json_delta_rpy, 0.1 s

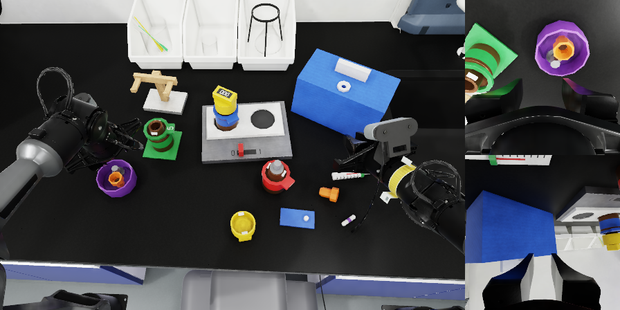R 340 -208 137, 82 31 -48, -30 95 9, 22. L 312 303 113, 26 19 -95, -65 76 -3, 48. Camera -9 4 697, 48 6 -87, 4 -100 -4

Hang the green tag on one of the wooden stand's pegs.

{"left": {"position": {"x": -0.5, "y": 0.0, "z": 0.1}, "grip": 0.57}}
